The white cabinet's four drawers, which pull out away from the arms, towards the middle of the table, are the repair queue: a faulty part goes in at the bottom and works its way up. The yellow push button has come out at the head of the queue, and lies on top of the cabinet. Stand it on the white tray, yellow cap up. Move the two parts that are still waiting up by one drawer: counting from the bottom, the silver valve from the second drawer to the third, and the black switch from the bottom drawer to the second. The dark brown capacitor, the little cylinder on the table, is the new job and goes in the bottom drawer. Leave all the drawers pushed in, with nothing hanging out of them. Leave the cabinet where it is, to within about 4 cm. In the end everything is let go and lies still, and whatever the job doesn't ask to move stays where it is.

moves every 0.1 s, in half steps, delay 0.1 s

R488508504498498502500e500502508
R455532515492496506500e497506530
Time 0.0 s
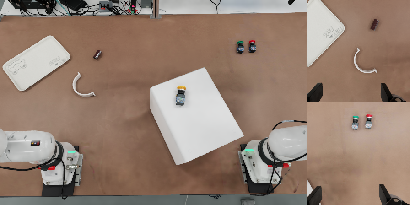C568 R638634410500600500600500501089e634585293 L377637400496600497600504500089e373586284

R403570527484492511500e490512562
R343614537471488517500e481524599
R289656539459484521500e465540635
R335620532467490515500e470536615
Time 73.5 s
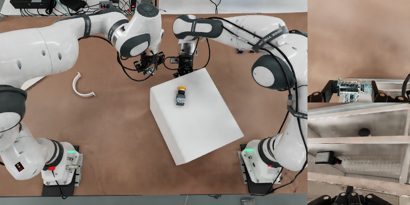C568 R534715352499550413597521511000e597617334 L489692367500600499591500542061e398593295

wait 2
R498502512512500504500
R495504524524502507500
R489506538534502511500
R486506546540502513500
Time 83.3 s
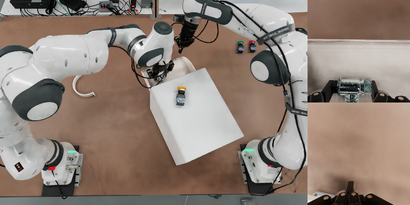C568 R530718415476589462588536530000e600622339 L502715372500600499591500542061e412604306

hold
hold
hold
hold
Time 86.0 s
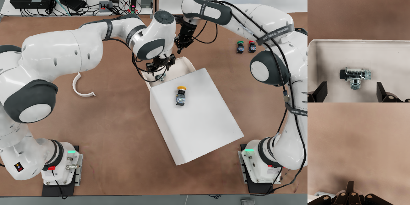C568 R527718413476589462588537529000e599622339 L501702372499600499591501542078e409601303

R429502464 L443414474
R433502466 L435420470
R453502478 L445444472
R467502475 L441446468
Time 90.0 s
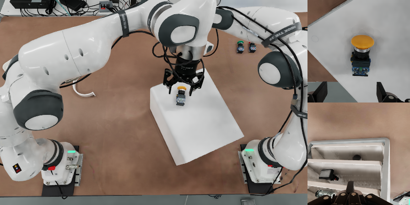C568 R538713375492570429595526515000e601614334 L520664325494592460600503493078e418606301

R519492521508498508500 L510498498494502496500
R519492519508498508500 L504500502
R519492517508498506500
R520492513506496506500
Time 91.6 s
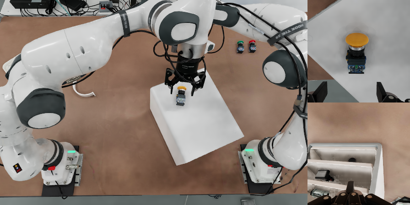C568 R542711379490573432594530519000e603612332 L522664324496590457600500491078e419607302

R496502500
R496502500
R496502500
R496500500
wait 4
L500526500
L502546500
L504560502502502500500
L506552502
L506546504
L508540506
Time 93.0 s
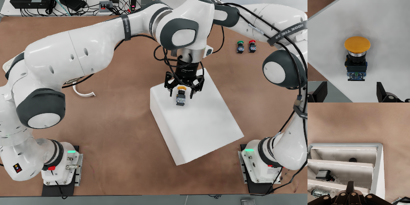C568 R542711379490573432594530518000e603612332 L522670324495590457600502492078e419607302

L508538508
L508536508
L508536508504504498500
L508534508504504498500
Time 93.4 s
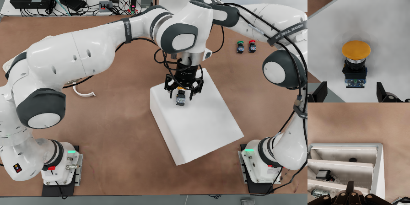C568 R541711379490573432594530518000e603612332 L522674323495590457600502492078e419607302

L508534510504506498500
L510534510504506498500
L510532510504504498500
L510526512504504498500
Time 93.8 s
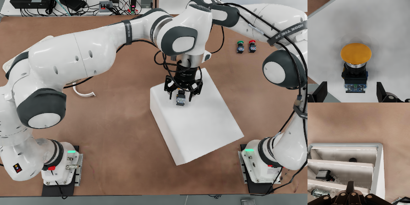C568 R541711379490573432594530518000e603612332 L522676323494590456600502491078e419607302

L510522510504504498500
L510518512504504496500
L510516512504504496500
L510516510504504496500
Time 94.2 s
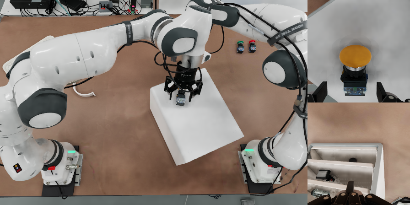C568 R541711379490573432594530518000e603612332 L522677323495590456600501490078e419607303

L506516510
L504512506
L502506504
hold
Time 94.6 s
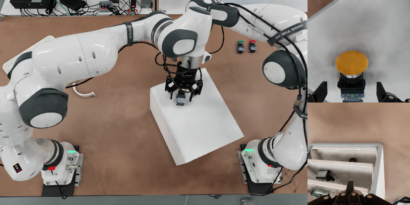C568 R541711379490573432594530518000e603612332 L523679325495590457599500489078e419608303

hold
hold
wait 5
L500498500502498500460
L500498500502498500460
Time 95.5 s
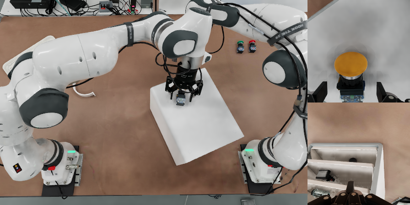C568 R541711379490573432594530518000e603612332 L523679325495590458599500489077e419608303

L500498500500500502460
L498498498500500502460
L498498500500500502460
L498498500500498502460
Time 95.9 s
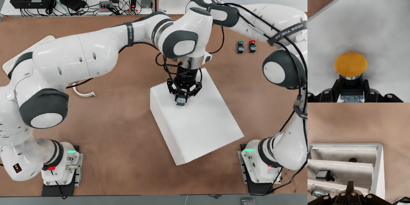C568 R541711379490573432594530518000e603612332 L523679325495591458599500489040e419608303

L498498500500498502460
L498498500500498502460
hold
hold
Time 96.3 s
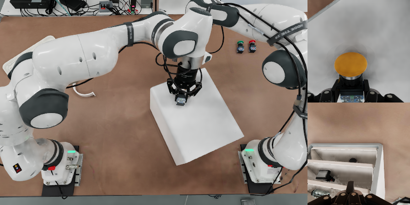C568 R541711379490573432594530518000e603612332 L523679325495591458599500489040e419608303

hold
hold
L500474498
L500450498
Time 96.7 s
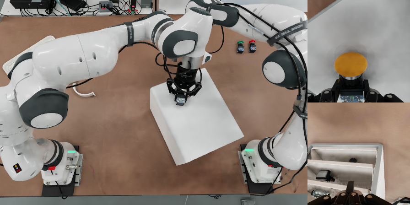C568 R541711379490573432594530518000e603612332 L523679325494591458599501490040e419608303

L484426507
L467412517
L441416532
L419422541
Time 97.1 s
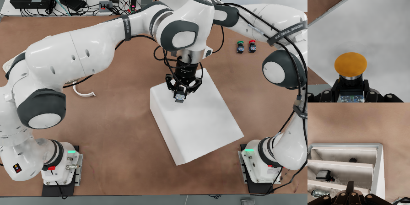C568 R541711379490573432594530518000e603612332 L519668326494591459599502490040e417606302

L423442539
L435464530
L449484516496504496490
L464496505496506496490
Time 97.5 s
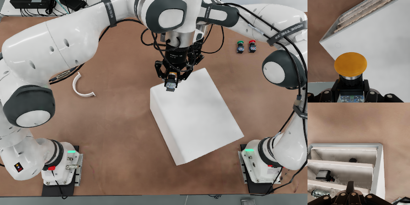C568 R541711379490573432594530518000e603612332 L510658332494591460600502492040e413602302

L470500499494506496490
L474500499496504496490
L474498499496504496490
L474498499496504496490
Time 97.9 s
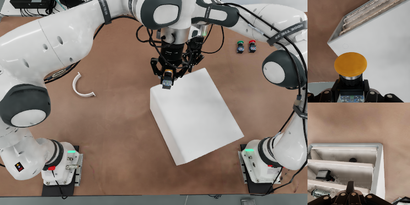C568 R541711379490573432594530518000e603612332 L507657334494591460600502491040e410601301

L474496499494504496490
L478500499494504496490
L482502497494504496490
L488504496496504496490
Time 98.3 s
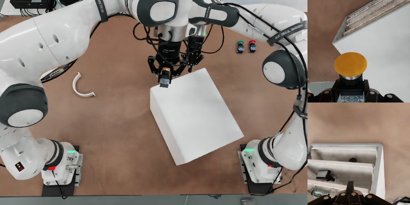C568 R541711379490573432594530518000e603612332 L504656335494591460600503491040e409600301

L490506492496504496490
L492506492496504496490
L492506492496504496490
L494506494496504496490
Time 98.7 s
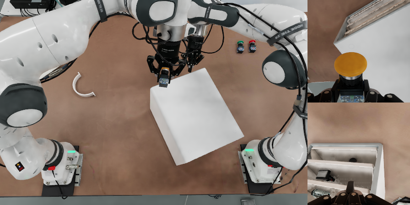C568 R541711379490573432594530518000e603612332 L504656335494591460599503490040e409599301

L498504496
L504502496
L508500494
L508498494
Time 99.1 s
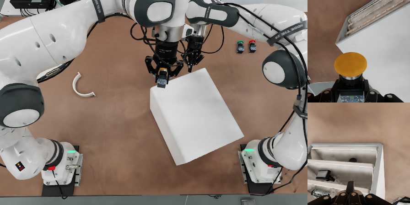C568 R541711379490573432594530518000e603612332 L502657334494591459599502489040e407599300

L506498496
L504498500
hold
hold
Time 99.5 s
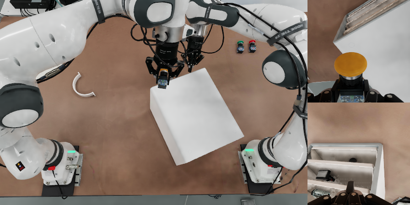C568 R541711379490573432594530518000e603612332 L503657334495591458599501489040e407598300

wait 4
L498504510500496502490e502504504
L487520536504488508490e502506512
L465544575507474516490e501512522
L436576622513460528490e501518536
L402608667521448541490e500524550
L367632700524436551490e500532562
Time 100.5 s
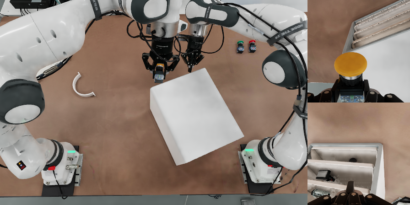C568 R541711379490573432594530518000e603612332 L497661344494592460600508502040e406599303

L397602649519452539490e500526548
L373610658523446543490e496530552
L334620673528436553490e490532558
L365592634525450545490e493524542
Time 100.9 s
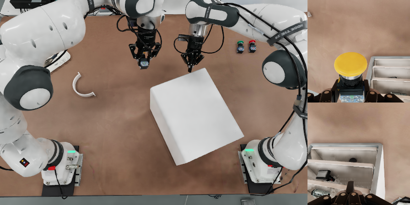C568 R541711379490573432594530518000e603612332 L478678370485593466591526532040e405603312

L323606648526442551490e484532556
L276620661532434561490e476538565
L320594622526448551490e482530549
L280606625526444555490e472538559
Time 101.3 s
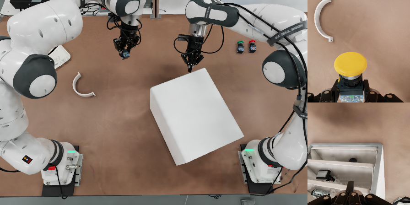C568 R541711379490573432594530518000e603612332 L451694393472591471567541562040e401608320

L238612623532438563490e462544565
L295584591526452553490e472534547
L261592584528450555490e460540555
L227594575532446563490e450546556
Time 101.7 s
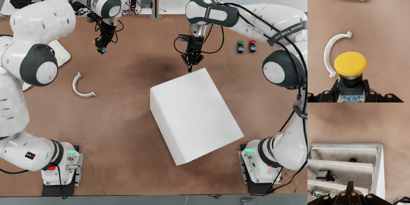C568 R541711379490573432594530518000e603612332 L416709410458586470534545582040e395613329

L288568555526460553490e465536541
L262576542526458555490e452542546
L239576529528460561490e444548546
L303554521522472551490e461536535
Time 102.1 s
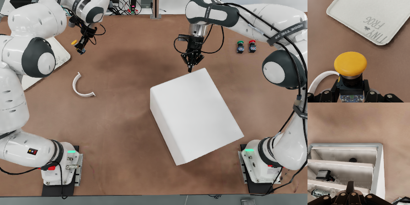C568 R541711379490573432594530518000e603612332 L379722418444576468500539592040e387619336

L286562507522472551490e451542534
L276560497522472553490e445544534
L256560484524472559490e439548532
L261562472522474555490e435548530
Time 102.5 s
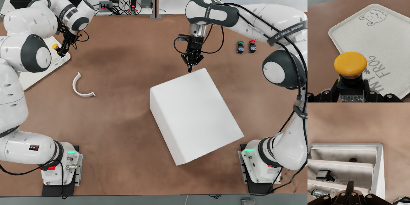C568 R541711379490573432594530518000e603612332 L344731418432564464475526593040e378625342

L287558467520480549490e439546526
L327546468517486541490e449538518
L375528478513492534490e466528513
L422510489509498526490e484518507
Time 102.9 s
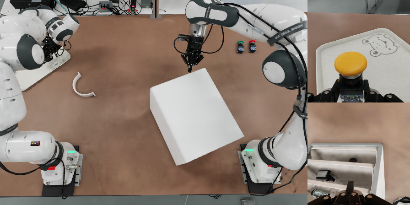C568 R541711379490573432594530518000e603612332 L312742412426553459458511590040e367631345

L462498503505504520490e500510504
L484490511504508514490
L492488514502508512490
L494488512502508512490
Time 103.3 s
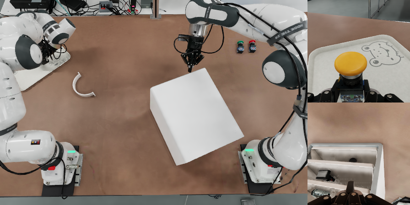C568 R541711379490573432594530518000e603612332 L305744410424551459455506589040e364633346

L494488510502508512490
L494488510502508512490
L498490508500506510490
L498492504500504506490
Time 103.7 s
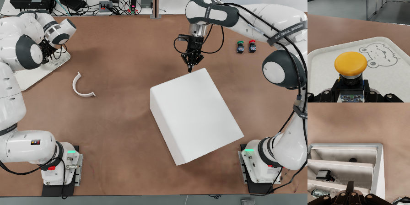C568 R541711379490573432594530518000e603612332 L305743411422549461457504590040e365633346

L496494500
L494496498
L496498496
hold
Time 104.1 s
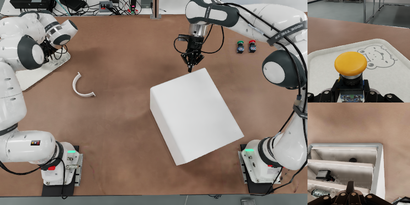C568 R541711379490573432594530518000e603612332 L305742411420547462458503591040e366633346

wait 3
L502506500
L502512500
L502512500
L502518500
L502522502
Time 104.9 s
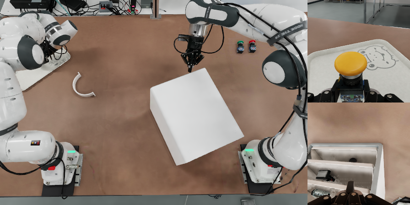C568 R541711379490573432594530518000e603612332 L304742411420546461458503591040e366633346

L502522504
L502526504
L500528506
L500524508
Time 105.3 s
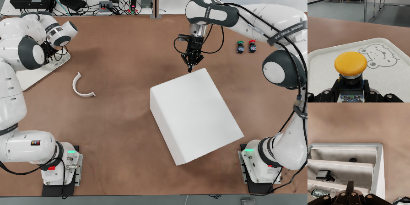C568 R541711379490573432594530518000e603612332 L305744410420546461458504591040e366634346

L500524508
L500500500
L500500500
hold
